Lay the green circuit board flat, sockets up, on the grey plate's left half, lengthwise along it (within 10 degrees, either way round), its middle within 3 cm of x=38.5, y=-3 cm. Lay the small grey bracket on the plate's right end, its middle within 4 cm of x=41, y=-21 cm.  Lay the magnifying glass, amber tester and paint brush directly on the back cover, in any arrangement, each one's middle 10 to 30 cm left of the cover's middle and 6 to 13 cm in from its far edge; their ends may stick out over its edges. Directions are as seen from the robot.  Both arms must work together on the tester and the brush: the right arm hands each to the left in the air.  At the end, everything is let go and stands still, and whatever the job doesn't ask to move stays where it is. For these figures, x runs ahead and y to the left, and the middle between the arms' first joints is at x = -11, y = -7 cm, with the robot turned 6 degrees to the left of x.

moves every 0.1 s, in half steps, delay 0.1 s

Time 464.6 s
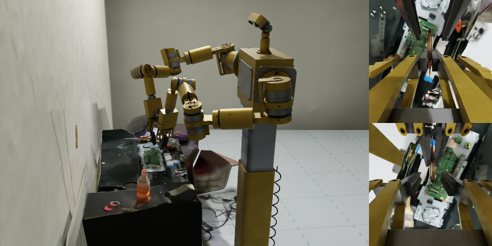C520 R468697710518594471413501451046e485618796 L472699702483594529587500549009e508620610

R493462585 L480500472
R508498608501502502500 L456500442500488500492
R521534619501506502500 L437498418500476500492
R526556619 L426498402500462500493
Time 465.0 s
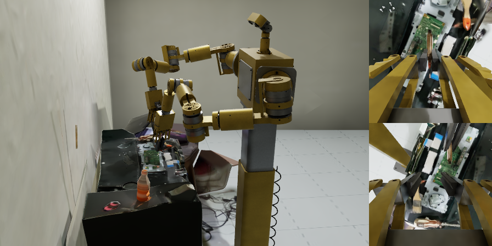C520 R469692726516594470413499451047e483618812 L466699694481594528584501554009e508620605

R524562611 L420500396500450500492
R515554572e523538572 L420500396500444500493
R505544541e516532537 L424500398500440500492
R503524514 L424500398500440500492
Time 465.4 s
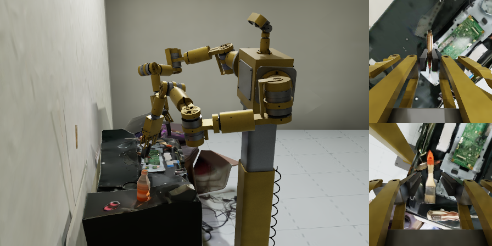C520 R473703744516594470412500452047e486625832 L449699673472594519557500582009e507620596

R503508505 L424500398500440500493
L425504400500444500493
L424508398500448500492
L440530419500460500492
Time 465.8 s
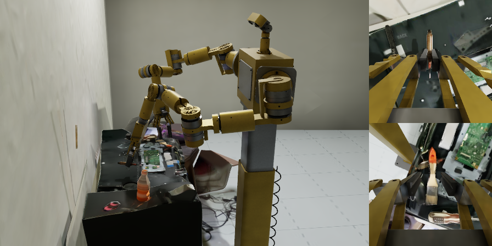C520 R474705745516594471412500452047e487627833 L433700651467594506516500599009e506620594

L457550440500470500492
L480550470500484500493
L499540494
L504530500
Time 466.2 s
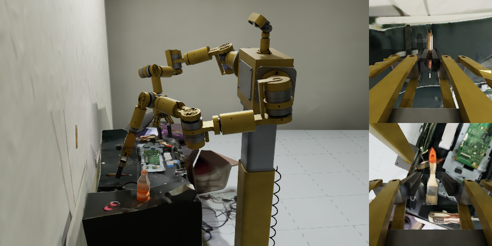C520 R474705745516594471412500452047e487627833 L424708640466594500498499600009e507622595

L502522499
L500512500
hold
hold
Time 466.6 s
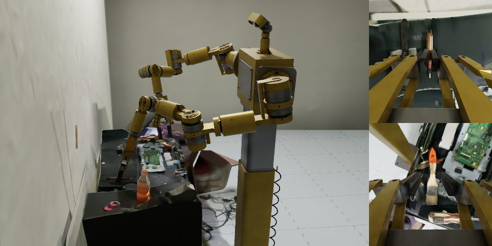C520 R474705745516594471412500452047e487627833 L425712640466594500497499600009e507625595

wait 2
R500504500
R500506500500502500500
R500504500
R499504498
R499504498
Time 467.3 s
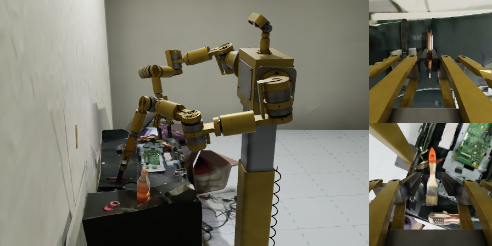C520 R474706745516594470412500453047e487627833 L425712640466594500497499600009e507625595

R502504499
R502506499
R502506499
R502504499
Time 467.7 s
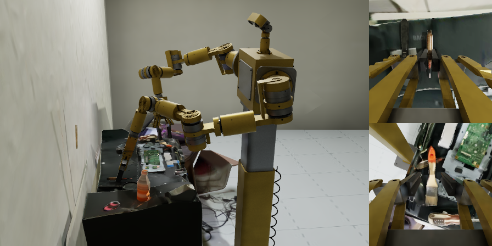C520 R474707745516594470412500453047e487628833 L425712640466594500497499600009e507625595

R499504498
R499504498
R502504499
R502506499
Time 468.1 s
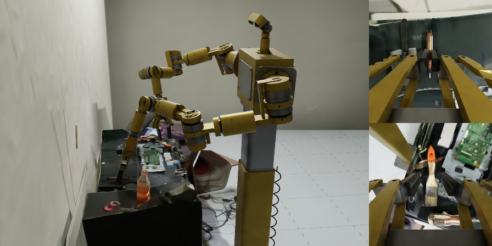C520 R473708745516594470411500453047e488628833 L425712640466594500497499600009e507625595

R501506497
R502504499
R502504499
R502504499
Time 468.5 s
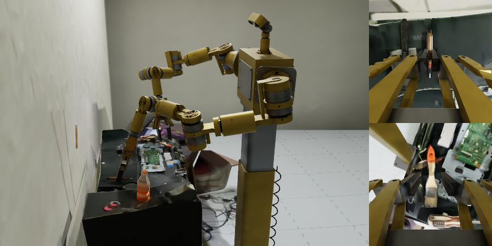C520 R473708744516594470411500454047e488629833 L425712640466594500497499600009e507625595

R502504499
R501506497
R502506499500502500500
R502504499
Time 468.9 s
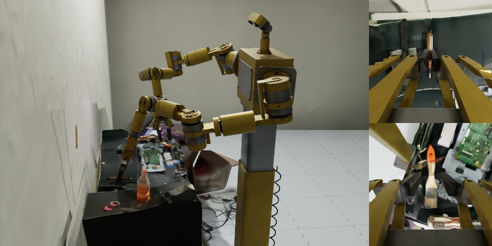C520 R474709744516594470411500454047e488629833 L425712640466594500497499600009e507625595

R500504500
R500504500
R502504499
R502504499
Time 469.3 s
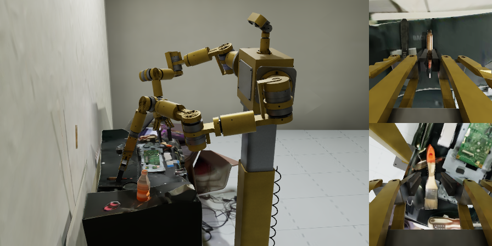C520 R474710744515594470411500454047e488630833 L425712640466594500497499600009e507625595

R502504499
R502504499
R502506499
R501506497
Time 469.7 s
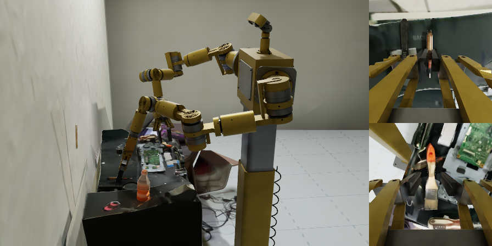C520 R474711744515594470411500454047e488630833 L425712640466594500497499600009e507625595

R501504497
R502504499
R502504499
R502504499
